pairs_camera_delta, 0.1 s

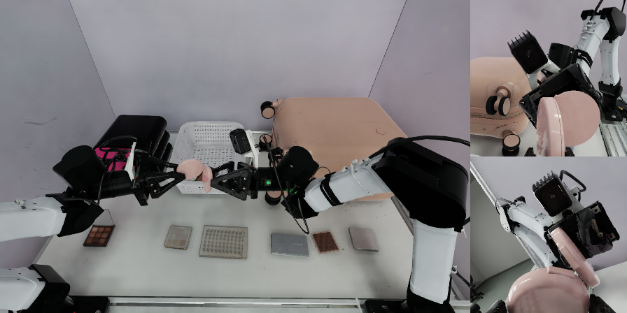R -50 50 523, -94 -3 -33, -33 -14 93, 57. L -121 37 529, 99 -16 4, 14 66 -74, 16. Camera 682, 0 -75 -67

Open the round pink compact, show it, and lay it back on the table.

R: position x=+1 y=-2 z=+3 rotation rx=-0.1 ry=+0.3 rz=+0.3 grip=-14 | L: position x=+0 y=-13 z=+1 rotation rx=-1.8 ry=+2.7 rz=+1.2 grip=-16
